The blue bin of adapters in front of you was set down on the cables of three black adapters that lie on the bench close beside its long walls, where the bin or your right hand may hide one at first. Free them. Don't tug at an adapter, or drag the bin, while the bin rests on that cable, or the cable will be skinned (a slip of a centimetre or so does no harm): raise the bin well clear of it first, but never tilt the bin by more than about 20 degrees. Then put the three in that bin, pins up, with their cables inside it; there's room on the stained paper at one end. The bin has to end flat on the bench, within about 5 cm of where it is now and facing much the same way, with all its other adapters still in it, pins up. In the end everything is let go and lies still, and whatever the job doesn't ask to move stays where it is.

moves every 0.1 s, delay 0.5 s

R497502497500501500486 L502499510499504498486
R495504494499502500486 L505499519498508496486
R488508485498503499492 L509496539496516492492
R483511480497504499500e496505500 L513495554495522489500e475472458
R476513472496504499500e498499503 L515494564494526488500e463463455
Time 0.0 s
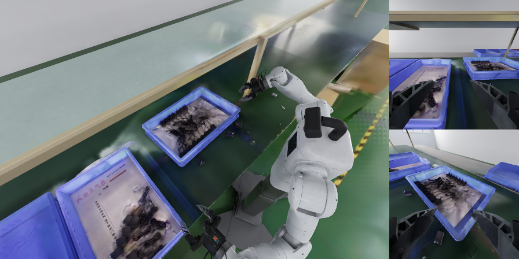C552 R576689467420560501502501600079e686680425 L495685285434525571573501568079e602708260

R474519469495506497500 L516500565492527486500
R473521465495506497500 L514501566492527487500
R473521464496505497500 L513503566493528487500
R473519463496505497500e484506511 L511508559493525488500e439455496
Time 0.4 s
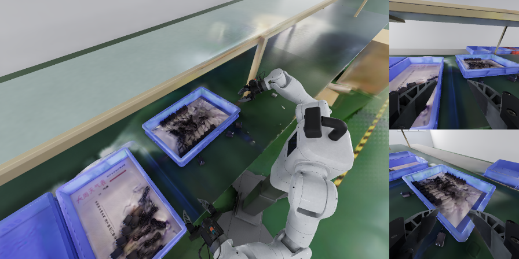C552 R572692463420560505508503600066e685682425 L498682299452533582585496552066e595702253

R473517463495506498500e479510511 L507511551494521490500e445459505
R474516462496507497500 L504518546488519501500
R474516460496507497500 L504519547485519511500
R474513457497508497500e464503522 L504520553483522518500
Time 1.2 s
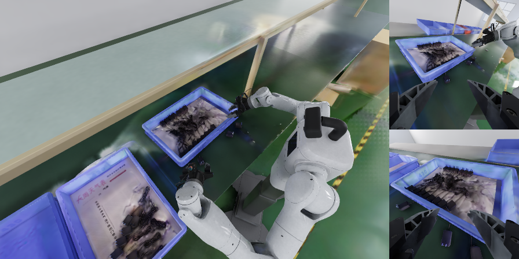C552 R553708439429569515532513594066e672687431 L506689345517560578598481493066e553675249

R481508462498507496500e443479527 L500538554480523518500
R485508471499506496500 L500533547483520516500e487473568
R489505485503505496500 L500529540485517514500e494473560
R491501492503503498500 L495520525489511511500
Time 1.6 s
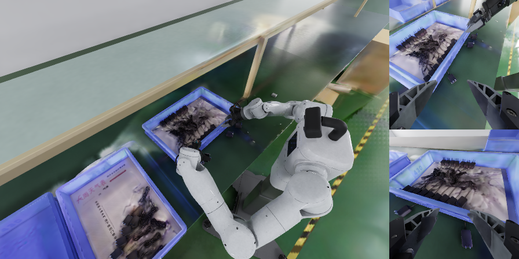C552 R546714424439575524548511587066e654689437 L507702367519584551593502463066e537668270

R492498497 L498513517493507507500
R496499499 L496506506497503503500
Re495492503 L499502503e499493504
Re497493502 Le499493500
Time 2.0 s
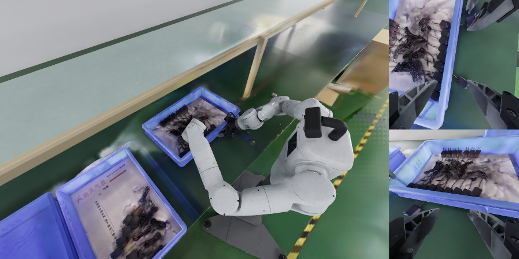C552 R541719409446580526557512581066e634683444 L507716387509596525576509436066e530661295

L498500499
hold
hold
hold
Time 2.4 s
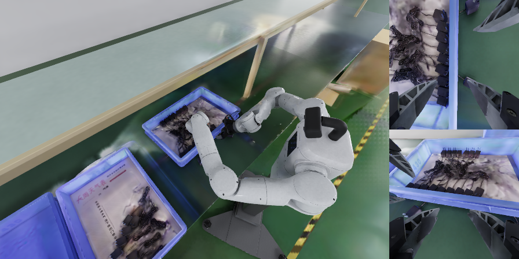C552 R539719408446579528557510581066e627674448 L507719392506598519571509431066e530657305

hold
L502508503500500500487
L505516505500500500487
L510528509500500499492
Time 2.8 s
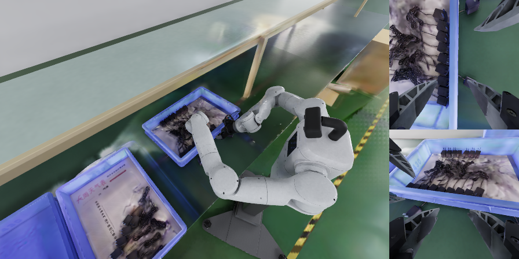C552 R539719409446579528557510581066e626673448 L506719391505598518571509431066e530656305

L513535511e505510511
L511529509e504506510
L507520504
L503509502499500500460
L503505501499500499460
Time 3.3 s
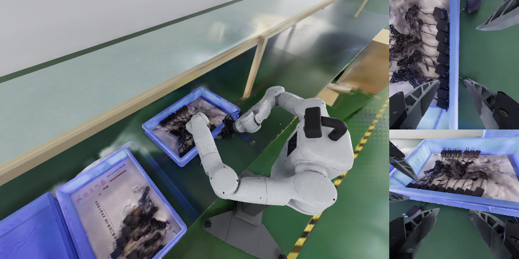C552 R539719409446579528557510581066e626673448 L507724394505598519572510431053e530658306

L501502501500500499461
L501501500500500500478
L501501500500500500478
L501501500500500500478
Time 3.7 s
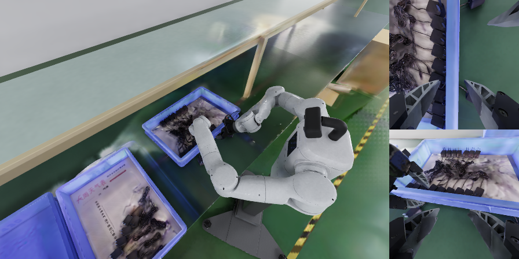C552 R539719409446579528557510581066e626673448 L511733396506598519571509431040e531660309

R498503493500501500500 L500498501
R496506486500502501500 L500495501499500499490
R491513470501503503500 L499487502497500497490
R487518459502504505500 L497480503497500497490
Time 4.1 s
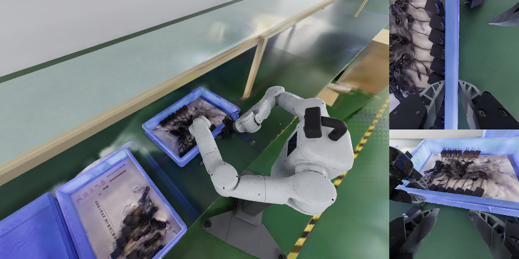C552 R539719409446579528557510581066e625672448 L510733396506598519572509431023e531660310

R481519452504503506500 L495473505497500496490
R478520451505503507500 L493470506496500496490e503473521
R468517456506511505500 L493473506497499497490e504473520
R461515461507519501500 L492476505497499499490
R452502474508520502500e449475414 L493482504
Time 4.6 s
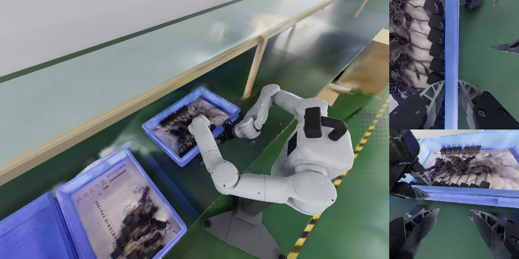C552 R537725398446578531563513577066e609665443 L511731396510598515572504430023e532658313

R455500483506520501500 L494484504500500500490
R467499492504515501500 L495489503
R480500493502510500500 L495491503e501487503
R493502496501504499500 L496492502e500488502
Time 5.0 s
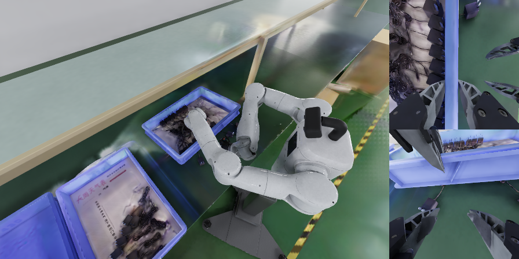C552 R529733382449575542573513567066e582652426 L510724397515598510572496431022e533652319

R497501498 L495493502
R501501499 L496493502
L496493502
L497494502
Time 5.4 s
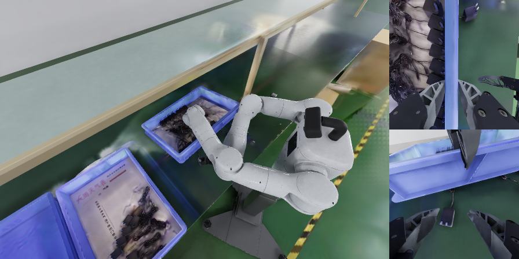C552 R514734376462571559588509546066e570647400 L510721398517598509572493431022e534649322

L498496502
L499498501
hold
hold
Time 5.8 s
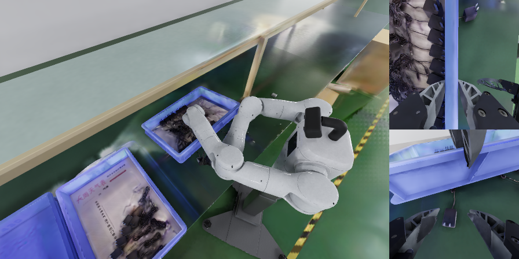C552 R513734375462571560589509546066e569647397 L509720398516598508571494430023e534647323

hold
hold
R496509498497501499490
R492518497494502498490
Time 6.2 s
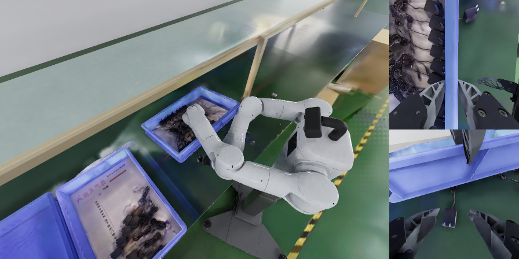C552 R513734375462571560588509546066e569648397 L509719398516598509572495430023e534647323

R491523499493503497494
R492524501494503497500e501512497
R496520502497502499500e500506495
R497513503
R499508502500500500460
R499504501500501500460
R499501501500501500460
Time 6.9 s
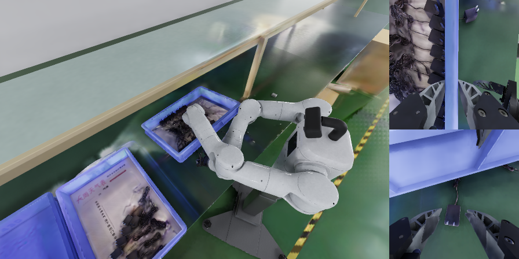C552 R511741374465576555589509544056e570653397 L509719398516598509572495430023e534647323

R500500501500501500467
R500500501500500500467
R500500501500500500467
R508497505
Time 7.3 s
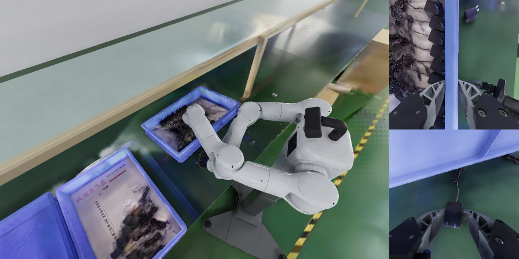C552 R510746374466577554590509543039e570655396 L509719398516598509572495430023e534647323

R515494508
R515494509500494500490
R510495507500487500490
R513496508501475500490
R517496509501466500490
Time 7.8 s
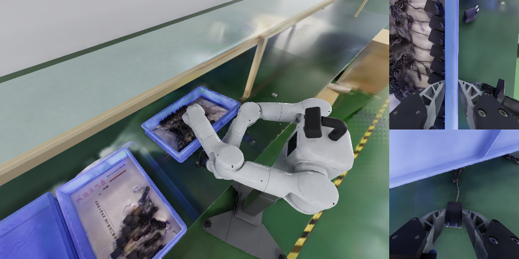C552 R510746374466577554590509543035e570655397 L509719398516598509572495430023e534647322

R523496511502463499490
R523496513502462499490
R523495513501462499490
R524495515501463499490
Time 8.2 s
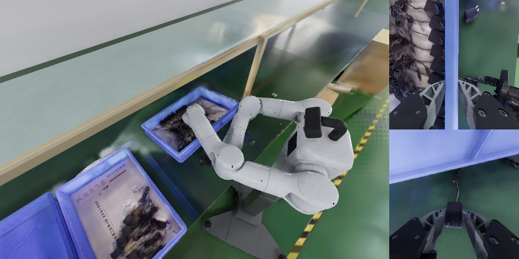C552 R516744377457577546580509559034e573649408 L509719398516598509572495430023e534647322

R521494514502468500490e534479537
R518495515502473500490e533483531
R525492516502472500490
R533489521503469500490
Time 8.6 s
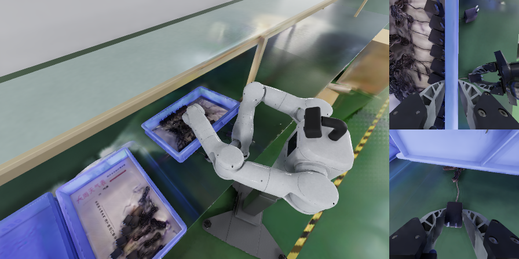C552 R523744379440577521542508590034e579642423 L509719398516598509572495430023e534647322

R535488523503470500490
R531487524502473501490e547477521
R521489519502482501490e536487515
R512492514501490501490
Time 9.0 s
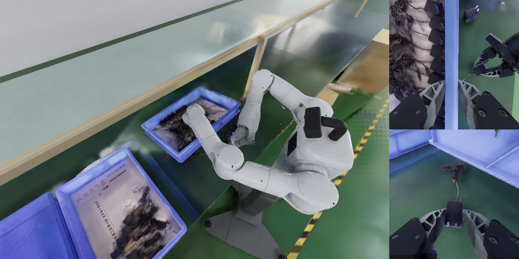C552 R532742383437578492496507600034e592633437 L509719398516598509572495430023e534647322

R505495504501494501490
R501498503
hold
hold
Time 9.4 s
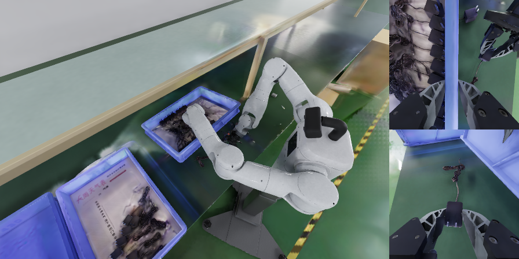C552 R545738390446578469455504589034e607623445 L509719398516598509572495430023e534647322

hold
R505494507500498500490
R509488514499497501490
R517475530499496502490
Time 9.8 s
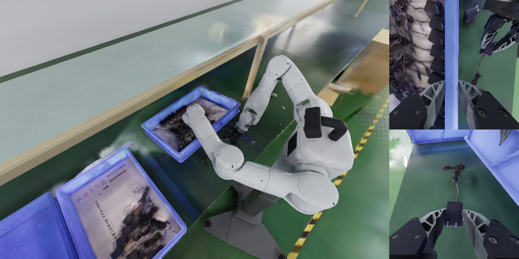C552 R547737392447578466449503586034e614620447 L509719398516598509572495430023e534647322

R524466540499494503490
R525459550500494505490e578482502
R525457552499493505490e573483494
R517455556499496505490
R510456563500498506490
R493464565500515503490
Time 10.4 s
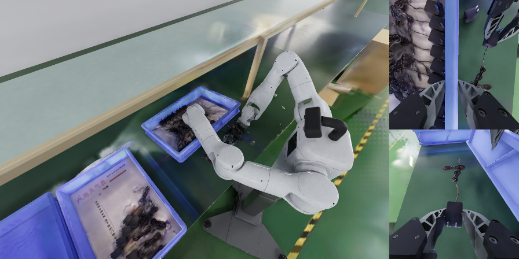C552 R555729401450577460442504581034e627615448 L509719398516598509572495430023e534647322

R477472567499533500490
R473480551498534500490
R473487540499530500490
R476493532499528497490
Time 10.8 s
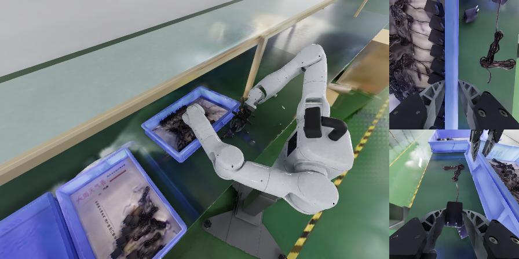C552 R564715418451573453434504575034e647608446 L509719398516598509572495430023e534647322

R478494527499528495490
R481503528499531493490e482500504
R481511529499533492490e472504507
R482525531499530491490
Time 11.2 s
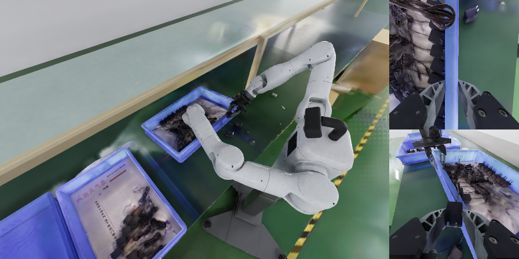C552 R555705443435573479475506597034e652604443 L509719398516598509572495430023e534647322

R480533533499526492490
R481540533499522493490
R481542533500520494490
R484542531500518494490
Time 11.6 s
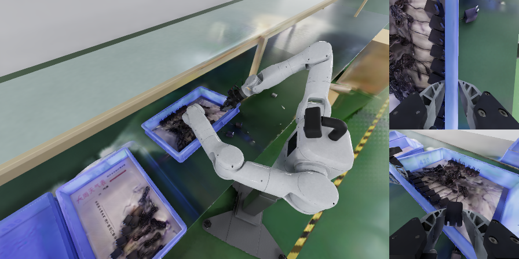C552 R547706457439579508522507597034e646605445 L509719398516598509572495430023e534647322

R484539529500516494490e458530503
R489530520500511496490e472526502
R493524510500507498490
R498517503500503499490
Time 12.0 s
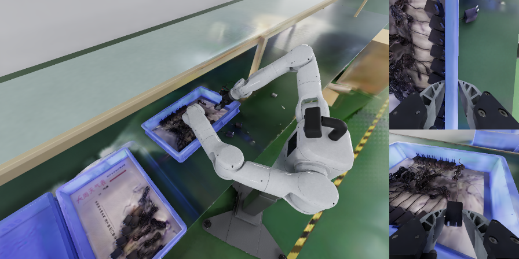C552 R540717469451584524551505586034e631611447 L509719398516598509572495430023e534647322

R499513500
R500507500500500501518
R499503500500500501518
R499501500500500500515
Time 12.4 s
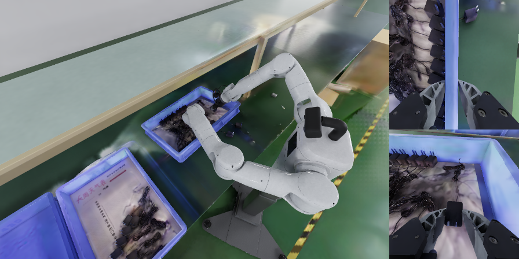C552 R535730478462587533567501574034e617620448 L509719398516598509572495430023e534647322

hold
hold
hold
hold
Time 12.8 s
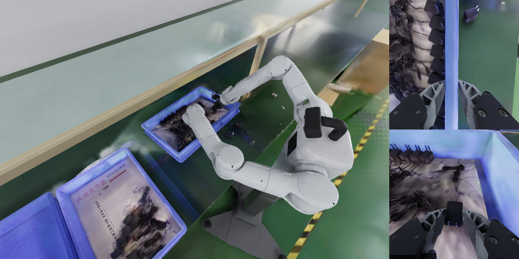C552 R535734479463587534568501573049e614622448 L509719398516598509572495430023e534647322

R501490499
R502481498
R506464492
R511454485
R519455468499498501500e547483504
R526462454499497501500e554491506
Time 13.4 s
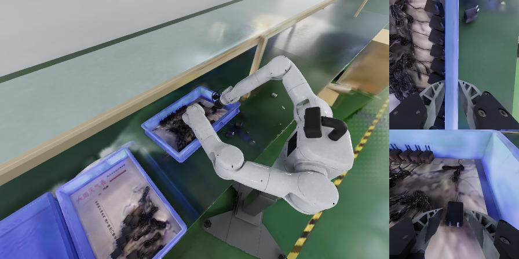C552 R535734479463587534568500573050e615622448 L509719398516598509572495430023e534647322

R530467444498496502500
R529466444498496502500
R530472450499495501515
R527477456500493501515e542513501
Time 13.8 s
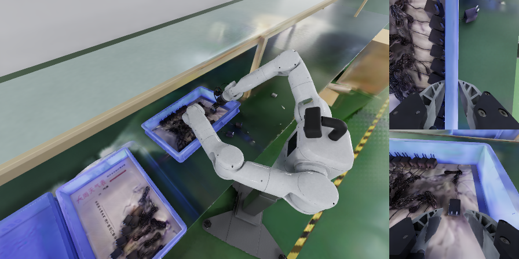C552 R540719473464587535568499573050e626615448 L509719398516598509572495430023e534647322

R523497462500491500509e530520504
R518513465500490500500
R515539468499489499500
R510555469497488500500
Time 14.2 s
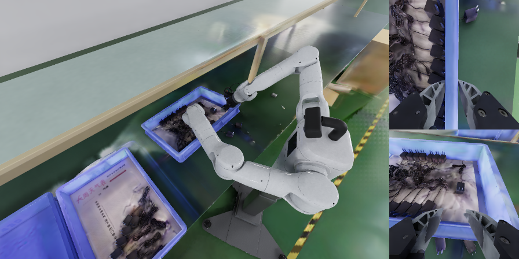C552 R552709455463587531565500576054e642613450 L509719398516598509572495430023e534647322

R512560473496490498500e480520510
R512555476497492497500e476519508
R507539483498495498500
R506527489498496498500
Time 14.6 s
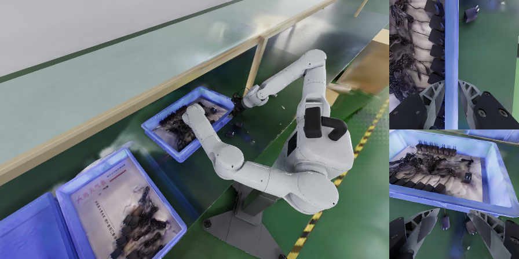C552 R560711439457586527553500585065e651620451 L509719398516598509572495430023e534647322

R502512496
R501504499
hold
hold
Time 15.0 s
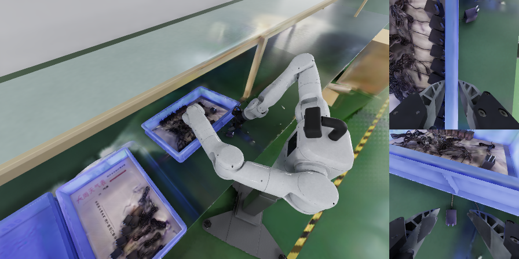C552 R563729431456588519543502590065e645625454 L509719398516598509572495430023e534647322

R500510499500500500490
R500520498500499500490
R502526497500499499494
R503527497
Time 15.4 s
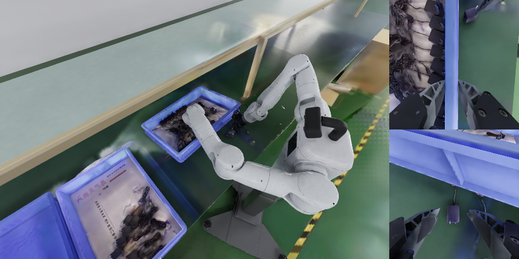C552 R564734429456588517541503591065e641626454 L509719398516598509572495430023e534647322

R502522498
R501518499e492511501
R500509500500499500460e498508501
R501504500500500500460
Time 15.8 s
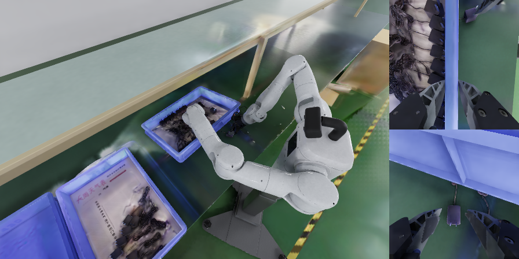C552 R563739429456588517540503591056e637628454 L509719398516598509572495430023e534647322

R501501500500500500460
R501501500500500500469
R501501500500500500469
R501501501500500500469
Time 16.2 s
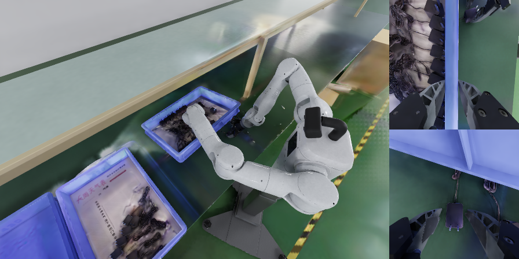C552 R563746428456588516540503592043e632631455 L509719398516598509572495430023e534647322

R500498493
R499495486
R499494486501491499490
R499495492502482499490
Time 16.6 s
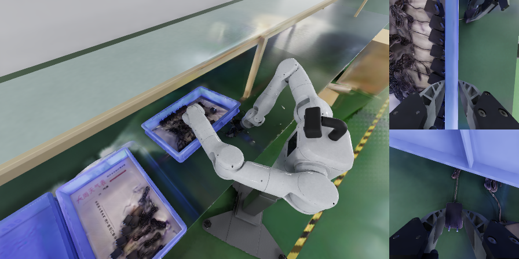C552 R563746428456588516540503592033e631631455 L509719398516598509572495430023e534647322

R500495500505474499490
R500495503506468499490e520492500
R501494505505470500490e521493500
R501493505504474501490
R501491503505470502490
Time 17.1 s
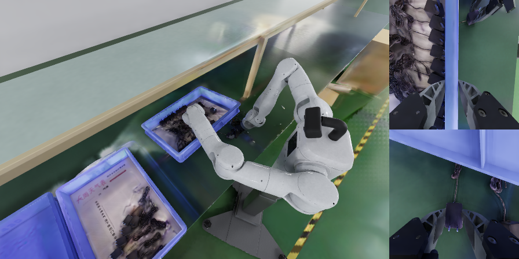C552 R563745424455588513531502595033e631630454 L509719398516598509572495430023e534647322

R502490503506465502490
R503490504505468502490e504484495
R501491504504472502490e502488496
R500493503503481501490
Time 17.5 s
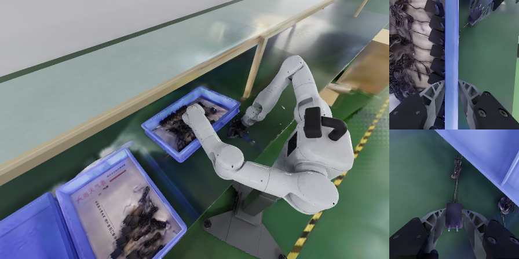C552 R564743423453588497483495598033e636625454 L509719398516598509572495430023e534647322

R500495503503488501490
R499497501501495501490
hold
hold
